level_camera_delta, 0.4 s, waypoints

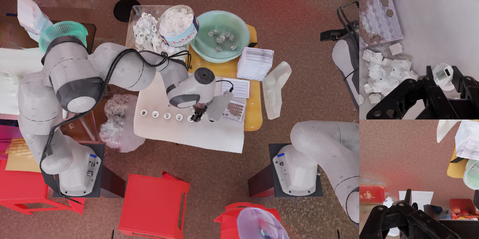R 535 821 618, -2 88 48, -100 -1 -3, 87. L 75 1159 460, 2 100 -3, -52 -2 -85, 32. Camera 1217, -2 93 36, 100 2 0

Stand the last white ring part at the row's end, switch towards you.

L511520493502511501468
